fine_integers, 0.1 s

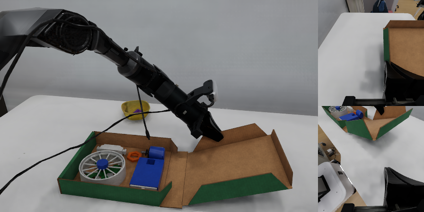R 209 -319 57, 46 54 -70, 76 -65 1, 0. L 408 -109 71, 3 -77 -64, -100 -4 0, 2. Camera -167 -73 435, 88 18 -45, 20 -98 0
20925,-31853,5666,-23895,-11138,-10069,0,40762,-10867,7141,17334,-16655,8154,235

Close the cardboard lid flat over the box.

21483,-30982,5502,-23787,-11162,-10172,0,40763,-10867,7142,17334,-16655,8155,0
